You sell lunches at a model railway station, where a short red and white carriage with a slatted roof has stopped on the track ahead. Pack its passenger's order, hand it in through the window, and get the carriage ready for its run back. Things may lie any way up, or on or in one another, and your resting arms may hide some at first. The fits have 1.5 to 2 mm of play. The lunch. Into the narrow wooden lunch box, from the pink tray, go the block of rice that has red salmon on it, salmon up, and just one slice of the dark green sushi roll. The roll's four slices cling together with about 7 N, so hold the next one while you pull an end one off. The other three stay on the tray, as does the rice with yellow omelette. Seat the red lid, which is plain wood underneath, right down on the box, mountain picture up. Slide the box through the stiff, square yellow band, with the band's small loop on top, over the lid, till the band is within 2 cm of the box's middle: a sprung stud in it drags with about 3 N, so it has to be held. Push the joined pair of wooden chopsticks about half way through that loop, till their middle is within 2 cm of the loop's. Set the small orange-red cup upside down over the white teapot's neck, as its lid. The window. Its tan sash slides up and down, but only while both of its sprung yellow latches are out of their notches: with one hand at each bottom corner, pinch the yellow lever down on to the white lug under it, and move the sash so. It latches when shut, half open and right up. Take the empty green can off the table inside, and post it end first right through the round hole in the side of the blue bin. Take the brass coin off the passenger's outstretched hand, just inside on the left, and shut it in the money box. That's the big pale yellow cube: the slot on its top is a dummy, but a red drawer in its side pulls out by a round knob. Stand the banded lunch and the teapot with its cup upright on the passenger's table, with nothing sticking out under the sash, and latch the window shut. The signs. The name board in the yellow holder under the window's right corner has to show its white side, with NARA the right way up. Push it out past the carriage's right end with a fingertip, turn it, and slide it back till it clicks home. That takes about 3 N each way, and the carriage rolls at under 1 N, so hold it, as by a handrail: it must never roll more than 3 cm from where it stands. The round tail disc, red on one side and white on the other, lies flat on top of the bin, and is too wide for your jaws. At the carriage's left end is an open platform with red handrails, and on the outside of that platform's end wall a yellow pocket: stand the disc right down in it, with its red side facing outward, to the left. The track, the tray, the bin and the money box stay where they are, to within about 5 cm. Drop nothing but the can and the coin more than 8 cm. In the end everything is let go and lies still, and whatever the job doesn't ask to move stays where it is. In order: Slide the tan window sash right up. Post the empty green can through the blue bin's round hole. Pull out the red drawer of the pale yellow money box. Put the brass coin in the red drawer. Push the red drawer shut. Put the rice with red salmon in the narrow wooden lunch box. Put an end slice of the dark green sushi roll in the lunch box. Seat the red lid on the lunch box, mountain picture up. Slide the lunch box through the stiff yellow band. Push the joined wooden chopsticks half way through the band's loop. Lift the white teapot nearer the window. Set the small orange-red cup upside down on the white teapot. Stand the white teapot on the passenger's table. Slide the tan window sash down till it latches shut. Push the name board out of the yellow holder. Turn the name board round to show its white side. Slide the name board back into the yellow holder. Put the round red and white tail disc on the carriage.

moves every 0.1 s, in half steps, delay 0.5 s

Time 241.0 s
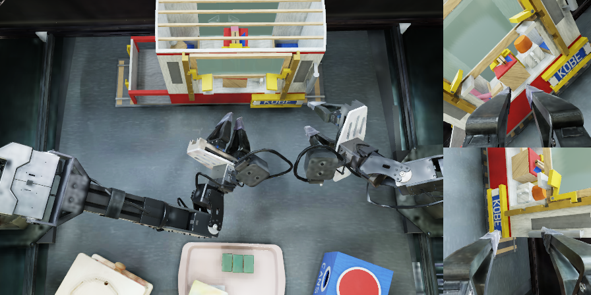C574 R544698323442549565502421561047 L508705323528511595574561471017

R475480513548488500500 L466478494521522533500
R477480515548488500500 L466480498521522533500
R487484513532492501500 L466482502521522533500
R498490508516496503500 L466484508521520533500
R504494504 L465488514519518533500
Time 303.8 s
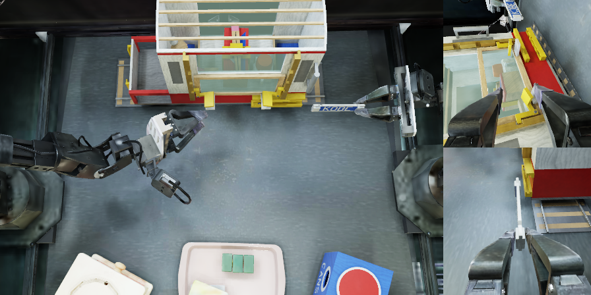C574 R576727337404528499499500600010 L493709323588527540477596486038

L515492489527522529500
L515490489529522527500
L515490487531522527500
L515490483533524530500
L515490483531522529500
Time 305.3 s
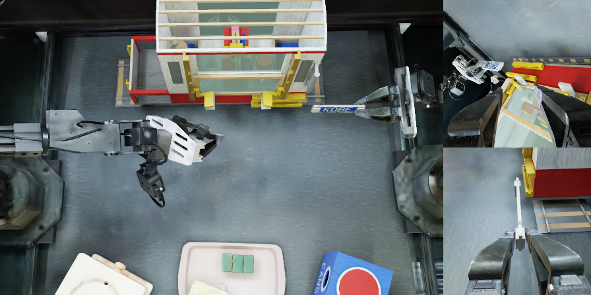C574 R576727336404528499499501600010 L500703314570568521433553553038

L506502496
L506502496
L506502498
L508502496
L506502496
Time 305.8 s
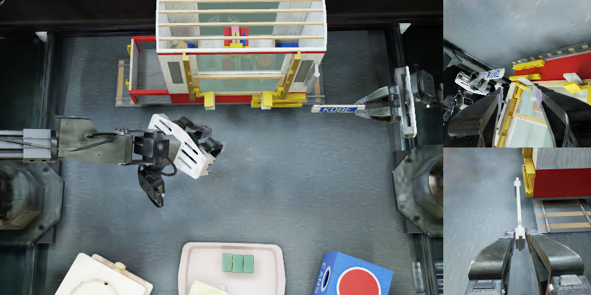C574 R576727336404528499499501600010 L501703312563573526433534566038

L502502496
L502500496
hold
hold
hold
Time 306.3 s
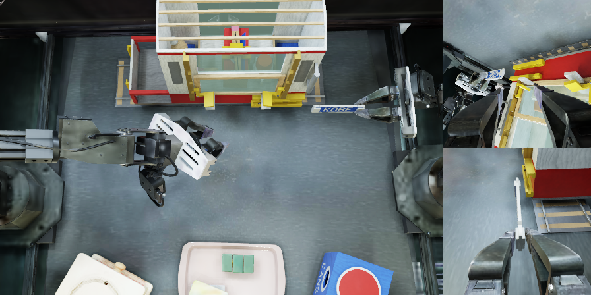C574 R576727336404528499499501600010 L502703312562574526433533567038

hold
L502498496512504509500
L506498492525508517500
L509494486535512522500
L509494486539512524500
R490494490494502500492 L508492490541510522500
R483486481488506499491 L508492494541508522500
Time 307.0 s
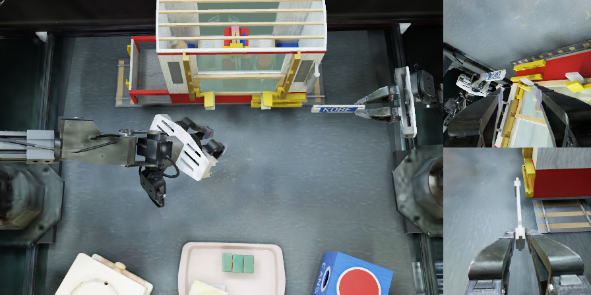C574 R576727336404528499499501600010 L502703311561574527433531568038

R466476462476510499492 L506494494543506520500
R452468450466512498491 L506496496543506520500
R445466443462516500492 L508494492543506518500
R444466445460518500492 L508494494545504516500
R446466452460518500492 L506496496545504516500
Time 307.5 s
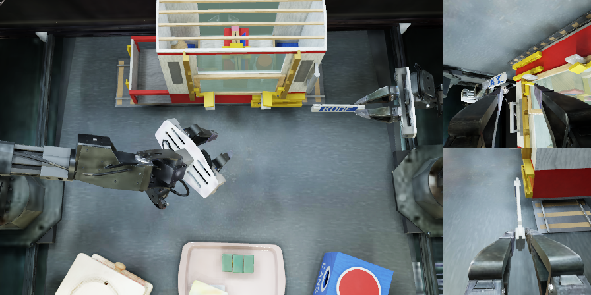C574 R576727336404528500501502600009 L504703308551575542437500577038

R446468453460518500492 L506494494547504516500
R446470461462518500492 L506494494547504514500
R446472465462516500492 L508492494547504512500
R447474470462516500492 L508492494548502510500
R447474474462518498492 L508490496550502508500
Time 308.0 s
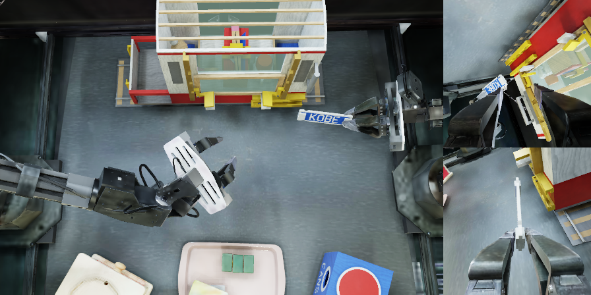C574 R566719326404529504513530594009 L506703306543566562443466575038

R445472475462518498492 L506490494550502508500
R441466477464518500492 L506492492550504508500
R437462479464520502492 L508490494550504506500
R435460477462520502492 L506490494550504504500
R433460477460520502492 L506490492550502502500
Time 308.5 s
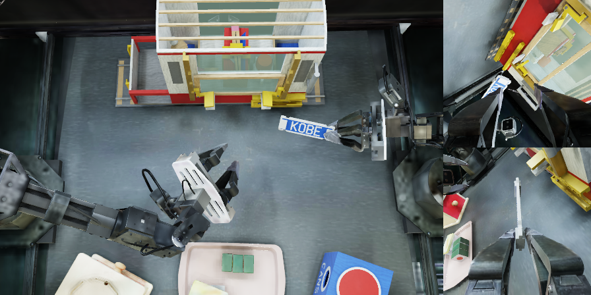C574 R555713317405531508525559577009 L508704304538546580450437560038

R433460477460520502492 L508492490552504502500
R431460481458520502492 L508492490552504500500
R433466481460518502492 L508492490550504500500
R450472490474512503492 L504492492534504500500
R454474492478510503492 L500490496516502499500
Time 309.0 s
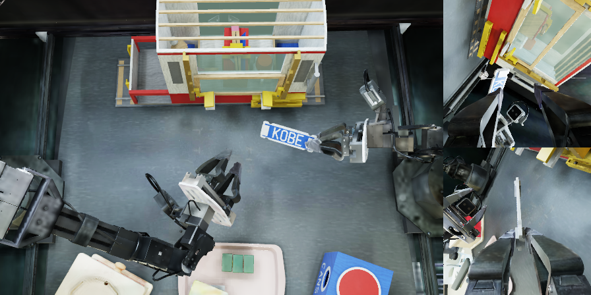C574 R544709310407535512536579550009 L509705302538517591456417534038

R454474494478510503492 L498486498508502498500
R452472490478508503492 L498486498
R462478490486504503492 L498490498
R466478492488504503492 L496490500
R466480492488504501492 L498492500
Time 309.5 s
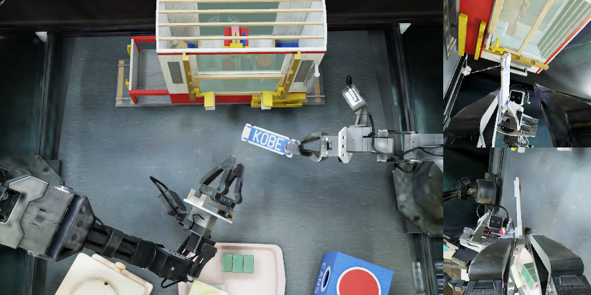C574 R534704307409539514541589522009 L511706300540491591459409509038

R466482492488502501492 L498494502
R466478492490502504492 L496498502
R468480493492502504492 L498496502
R468478493492502504492
R472478493494500504492 L500496500
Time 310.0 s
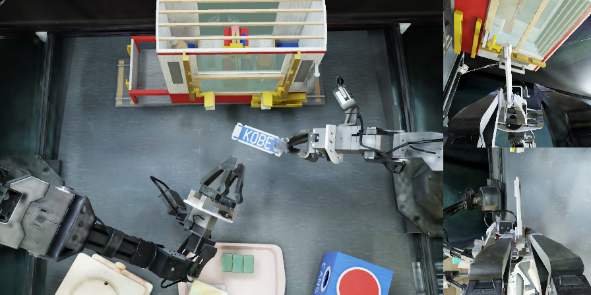C574 R528702307410542516543590503009 L511705300541488590458410507038

R476480493 L500496500
R480482491
R484484491
R484480493
R484482491504496504491
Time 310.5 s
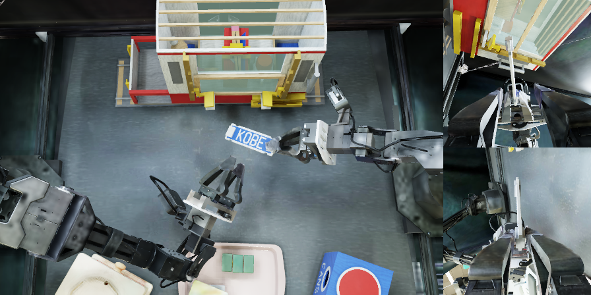C574 R524701306411543516543590492010 L511705300541487590458409506038

R488488493
R492494496
R496494500
hold
hold
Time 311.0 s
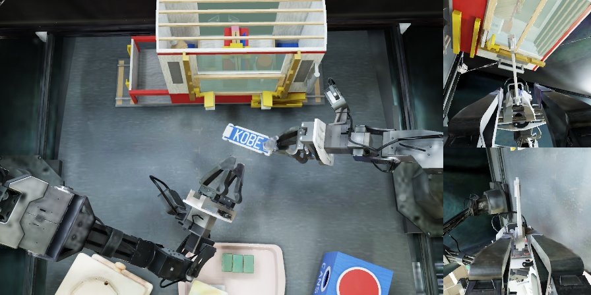C574 R523701306411543515542590491010 L511705300541487590458409506038

hold
hold
L506496506500498498500
L510490508500496498500
L517488519500496496500
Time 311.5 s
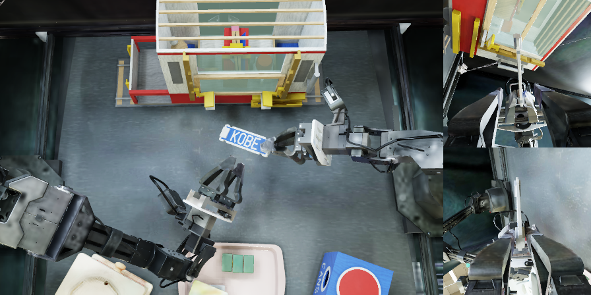C574 R522699305410542515541591492010 L511705300541487590458409506038

L523486527500496496500
L522486539
L520490539
L519492531498498496500
L517492527
L515492523
L513494521
L511494523
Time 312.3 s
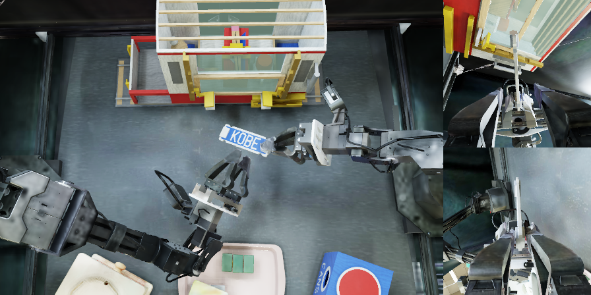C574 R522699305410542515541591492010 L514702304540486591457410505038

L509492516
L510496508
L508502498500502498500
L508502498
L506500498
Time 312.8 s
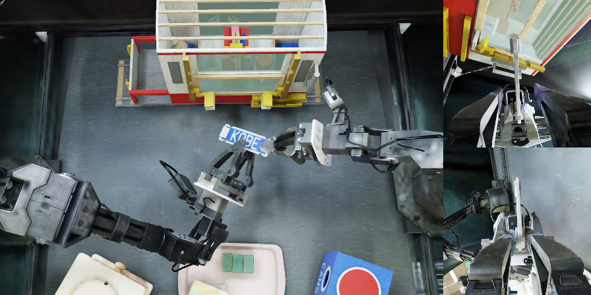C574 R522699305410542515541591492010 L516701308539487591456410506038

L506502500
L504504500
L506502500
L504502500
L504502500
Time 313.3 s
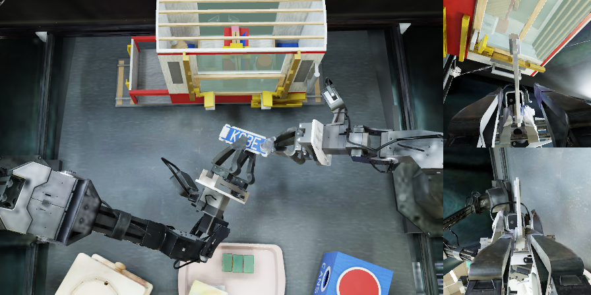C574 R522699305410542515541591492010 L517701309539486591456410505038

L504504500
hold
L500506502
hold
hold
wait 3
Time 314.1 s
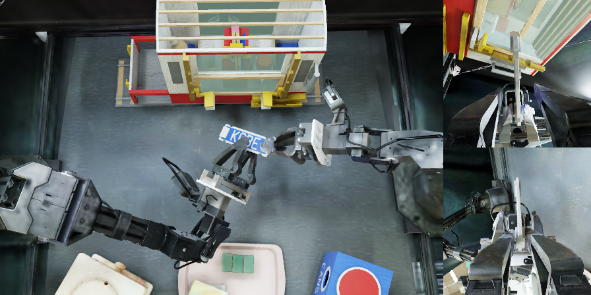C574 R522699305410542515541591492010 L517701309540486591455411506038

hold
L500502500500500500463
L500502500500500500463
L500500498500500500477
hold
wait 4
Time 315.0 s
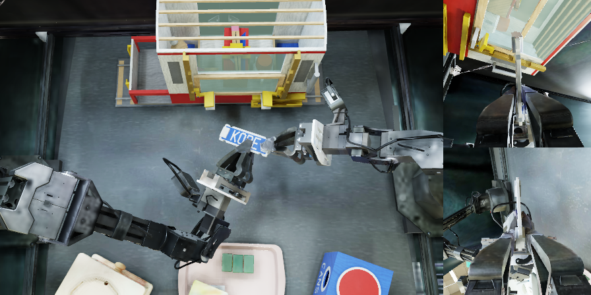C574 R522699305410542515541591492009 L517701309540486591455411506004

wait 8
R498500498500498500530
R498498498500498500530
R500500500500500500522
hold
hold
hold
hold
R524492499
R542486496
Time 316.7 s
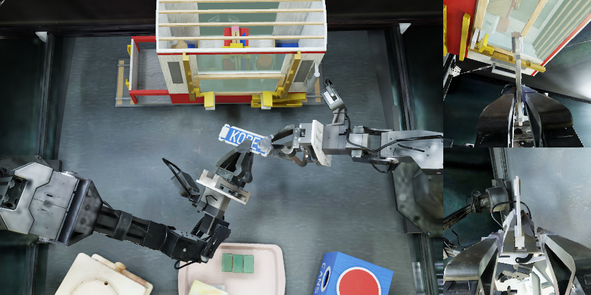C574 R522699305410542514541591492037 L517701309539486591455411506004

R552488496
R538502498
R534508500
R532506497
R532506497500500494500
R530508497
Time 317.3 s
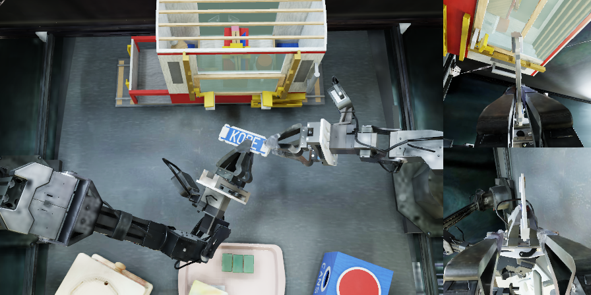C574 R525696304409540514539592493037 L517701309539486591455411506004

R526510495
R522510497
R520512497
R516514499 L500500500482506459498
R512516497 L502500500464514418498
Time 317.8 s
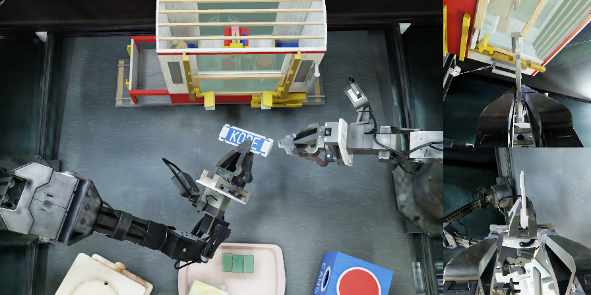C574 R531693304409540514539592493037 L517701309539486591455411506004

R508520498 L500502500455518396498
R508520498 L500504500453518394498
R506520498 L500504502453516392498
R506520498 L500504502453516392498
R504514500 L500502500453518392498
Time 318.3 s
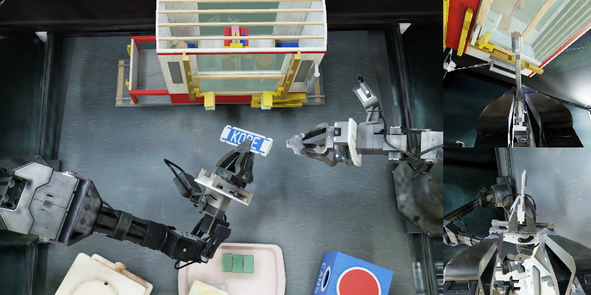C574 R534691303409540514539592493037 L517701309539486591442420513004

R502510498 L498504502453516392498
R500506500 L500502502451516390498
L500502500451518390498
L500502500451518390498
L500502500451518390498
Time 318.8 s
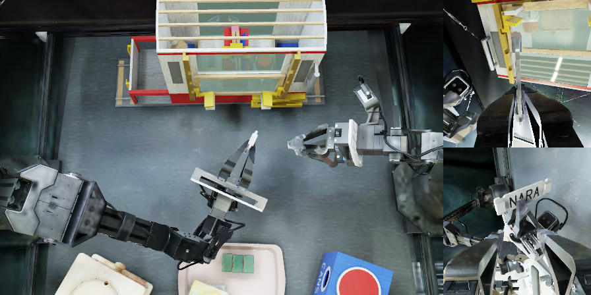C574 R535693303410541514540591493037 L516701309540486591408502540004

L502500500451516390498
L500500498451518390498
L500502500451518390498
L500500498451518388498
R496496502 L500498500469510429498
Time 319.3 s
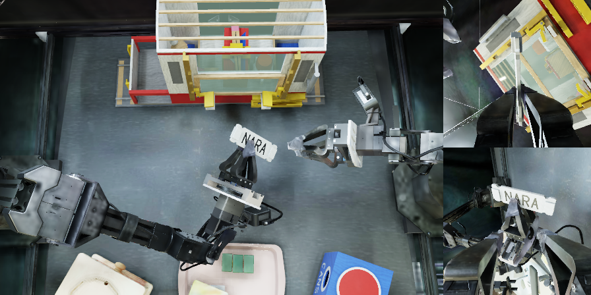C574 R535694303410542514541591493037 L516701310539487591454583532004

R492494502 L500496498487504469498
R492492502 L500494498494502490498
R494492500 L500496498496500494498
R494488500 L500496496496500494498
R494488502 L498496500498500494498
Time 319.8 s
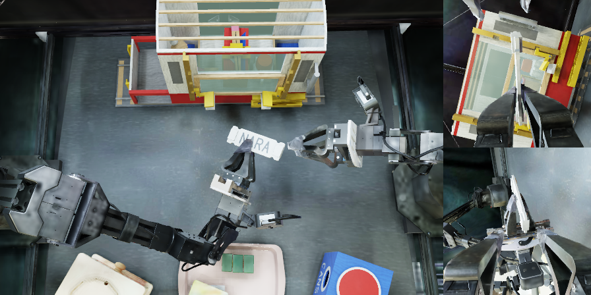C574 R535694303410542514542591493038 L516703310540487591536593498004

R494486502 L498496498
R494488502
R494488500 L500496496
R496492500
R498494500 L500498496
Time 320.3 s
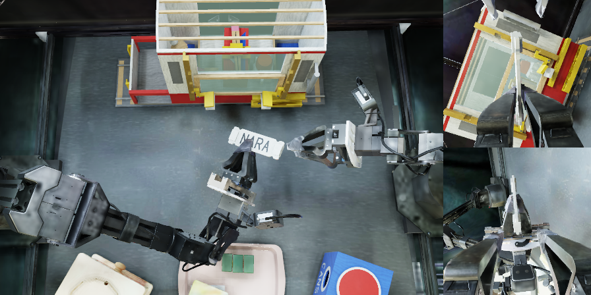C574 R535695303411543514543590492038 L516703310539487591542591495004

hold
hold
hold
hold
hold
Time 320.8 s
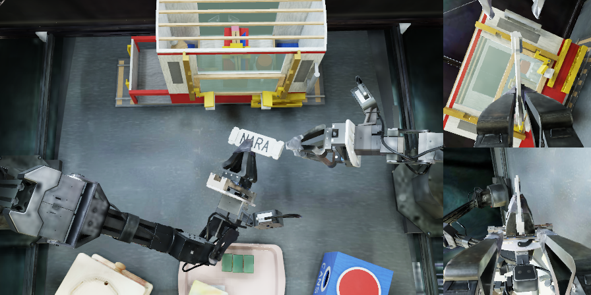C574 R534693303410542514542591493038 L516703310539487591544590494004

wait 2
R484504497502498500500
R468510495504496498500
R472510495
R474508495
R476510495502498500500
R478508495
R482508495
R484506495
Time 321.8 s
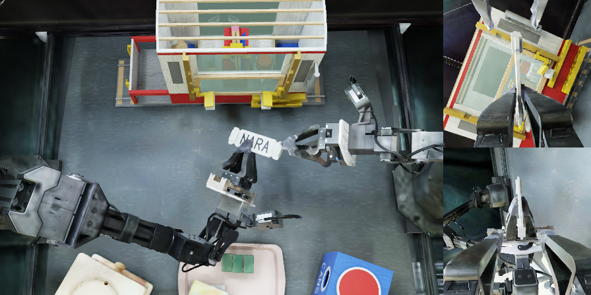C574 R531694304411543514542590494038 L516703310539487591544590494004

R484508495
R484504495
R494504496
R504504496
R506502496
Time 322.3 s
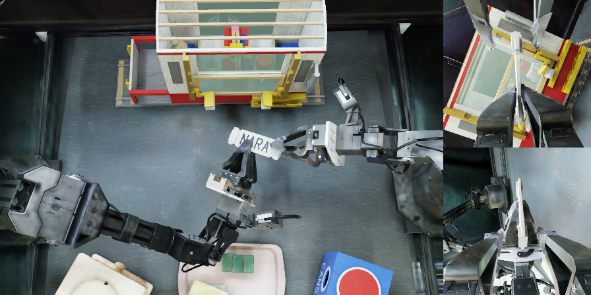C574 R527696304411543514543590496038 L516703310539487591544590494004

R506502496
R506504496
R506504498
R506504496
R506504496
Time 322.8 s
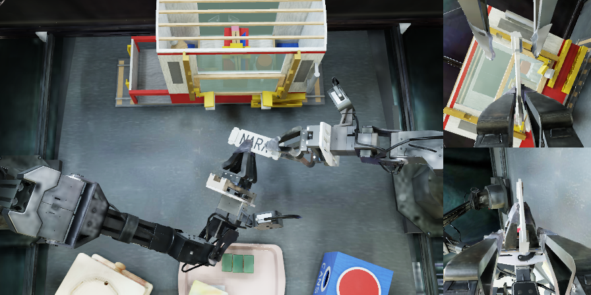C574 R525697304411543514543590496038 L516703310539487591544590494004

R506508496
R504506498
R502504498
hold
hold
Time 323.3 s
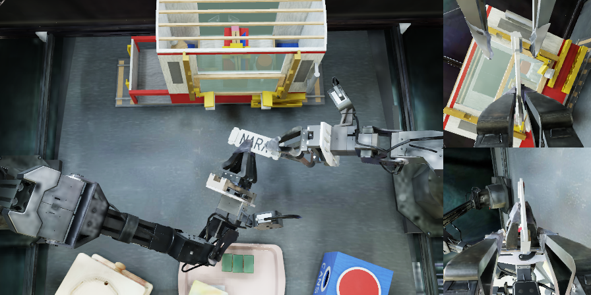C574 R525697304410542514542591496038 L516703310539487591544590494004

hold
hold
R500500500498500498462
R500500498500500498462
R500498500500500500477
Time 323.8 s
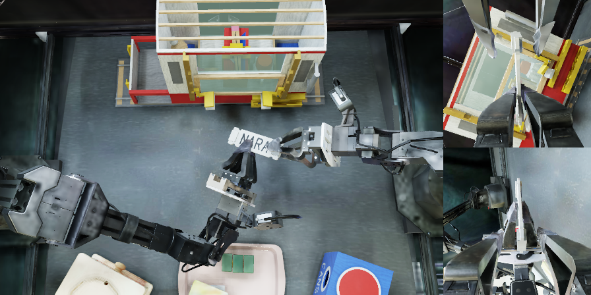C574 R525697304411543514542590496038 L516703310539487591544590494004

R498496502500500500492
R498498500500500500492
R500498502500500500492
hold
R498496502
hold
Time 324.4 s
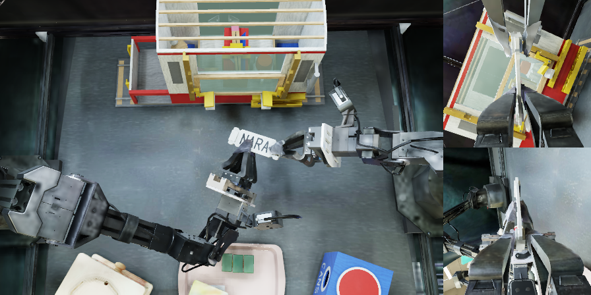C574 R525698303411543513543590496009 L516703310539487591544590494004

hold
hold
hold
hold
hold
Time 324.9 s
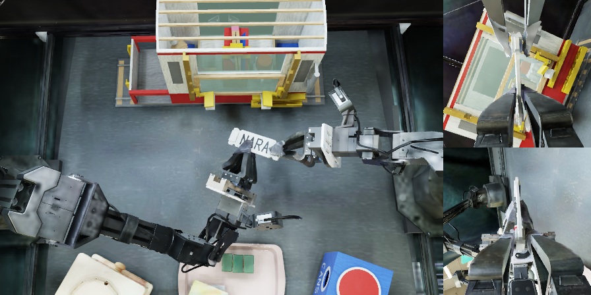C574 R526698303411543513543590496009 L516703310540487591544590494004

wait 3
L500500502498500500540
L500500502498500500540
L500500502500500500535
L500500500500500500515
hold
hold
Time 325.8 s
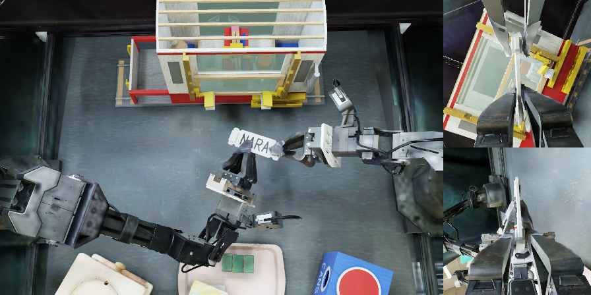C574 R525697303411543513543590496009 L516703310540487591544590494009

hold
hold
L483506475
L466514452500502504500
L466512446
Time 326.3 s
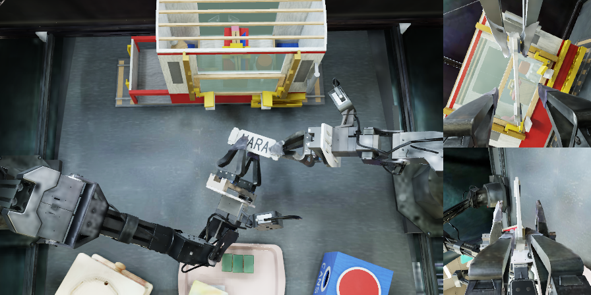C574 R525697303411543513543590496009 L516703309540487591544590494048

L461518472501510514500
L449524512503514522500
R516498497508498500492 L444528543505516528500
R533498489516492501492 L445530558505518530500
R541498488516492501492 L453526556503514526500
R543508486520490499492 L453526554503514526500
R543516488524488497492 L452532554505516530500
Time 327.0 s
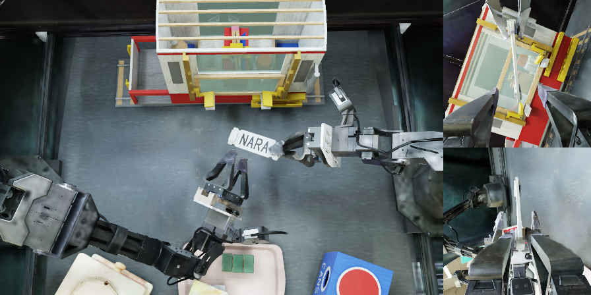C574 R525697303411543513543590496009 L509705304543489590539592493048

R541520488522488497492 L453532554505514528500
R538520494524488497492 L451534558505514530500
R538520496526486497492 L449534556503516530500
R534522498524486497492 L450534554503516530500
R536524504526488497492 L466526533501510520500
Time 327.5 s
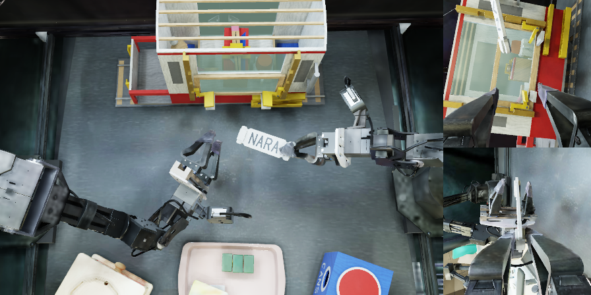C574 R531696302409540514541591510009 L498709315555497584519598492048

R540526510528488497492 L485518513502504510500
R539528514526488497492 L496516498502502506500
R537530516526488497492 L496514498
R537534520530486495492 L496516498
R539536522530484495492 L496516498
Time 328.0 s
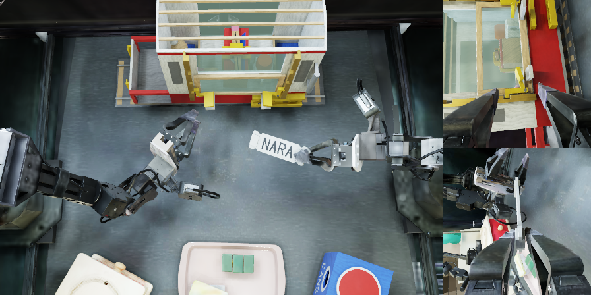C574 R537697301408538512540587529009 L488713327563507577499600493048

R543540526532484495492 L496514498
R547540528534484496492 L496512498
R547542526532484495492 L498508498
R545540524530484497492 L498506500
R545542522526486495492
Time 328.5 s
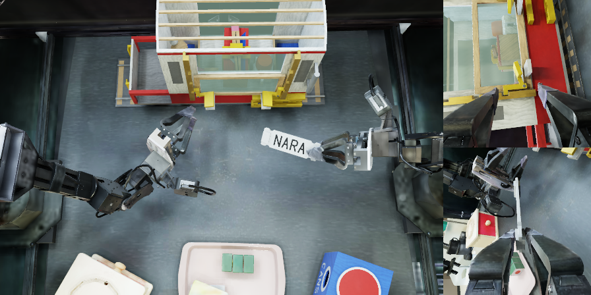C574 R544700304407534511535580549009 L487714328564507576497600493048

R543540522526486497492
R543540524526486497492
R545540524524486497492
R547540528526486499492
R547542532526486499492
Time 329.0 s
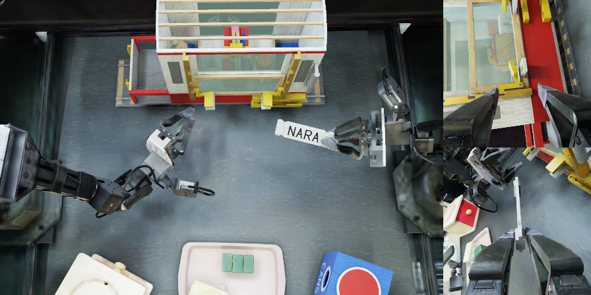C574 R552706312405531509527563573009 L487715328564508576495600493048

R546542544526486501492
R542540550528484501492
R530528539518492501492
R528528539516492501492
R528532541520488501492
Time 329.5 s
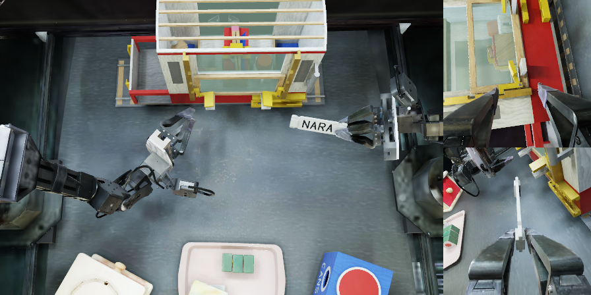C574 R560712319405531505519542589009 L487715328564508576495600493048

R530530545520490503492
R524526539516494503492
R519522531512494501492
R515518525510496500492
R513514519508496500492
